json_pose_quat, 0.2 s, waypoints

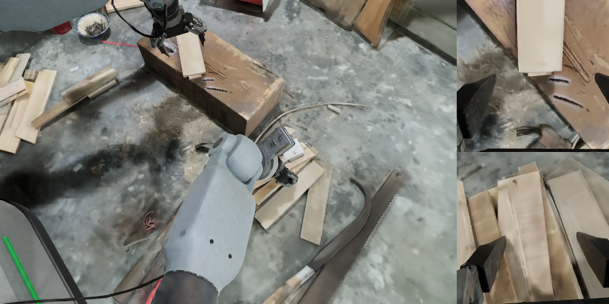R 620 -132 45, 56 -12 -82, -22 -98 0, 71. L 578 243 195, 21 5 -98, 88 -45 17, 90. Camera 310 -242 793, 26 30 -92, 77 -64 0
{"right": {"position": [0.620, -0.132, 0.045], "rotation": [0.032, 0.947, -0.105, 0.301], "gripper": 0.071}, "left": {"position": [0.578, 0.243, 0.195], "rotation": [0.036, 0.846, 0.522, 0.104], "gripper": 0.090}}

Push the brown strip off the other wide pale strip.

{"right": {"position": [0.622, -0.124, 0.045], "rotation": [0.035, 0.947, -0.104, 0.302], "gripper": 0.070}, "left": {"position": [0.550, 0.196, 0.195], "rotation": [0.049, 0.849, 0.515, 0.111]}}
